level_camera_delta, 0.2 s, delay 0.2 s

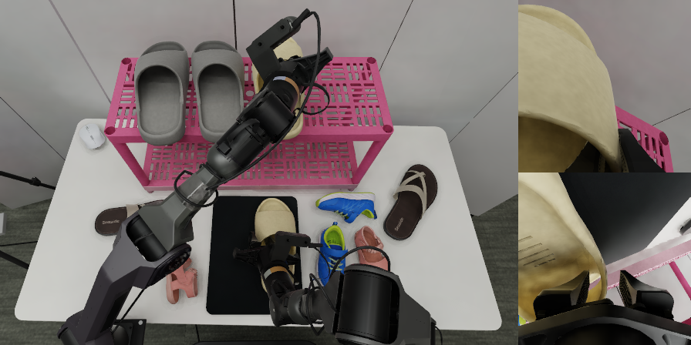R 12 812 237, -24 56 79, -92 -39 0, 37. L 82 467 484, 28 39 87, 74 -67 6, 7. Camera 866, 1 89 46, 100 -1 0

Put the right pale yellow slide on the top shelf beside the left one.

R500504497498499499463 L500501500500500500493
